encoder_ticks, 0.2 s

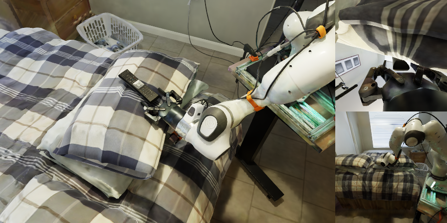R joints 48 51 -45 -111 -72 117 147, 631 -177 285, 24 -97 3, 97 23 -4, 86. Camera 908 390 1028, -32 -51 -80, -85 53 0
2590,2633,1533,786,1225,3378,3717,86

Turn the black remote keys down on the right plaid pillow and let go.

2590,2630,1533,783,1225,3382,3714,45
